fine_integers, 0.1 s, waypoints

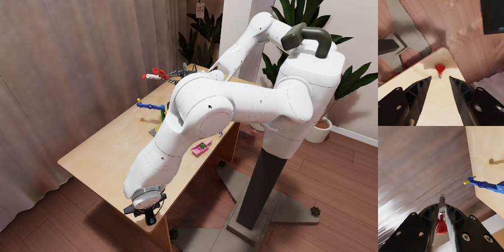R 582 28 278, 88 47 -6, -32 51 -80, 10. L 294 528 58, 20 -9 -97, 50 86 3, 42. Camera -54 745 856, 41 -59 -69, -82 -57 0
58173,2788,27848,-10633,12474,-3375,972,29391,52758,5813,7671,28160,-458,4151

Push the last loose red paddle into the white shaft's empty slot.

58183,2777,27844,-10515,12477,-3361,0,29453,52584,5362,7750,28093,-526,2347
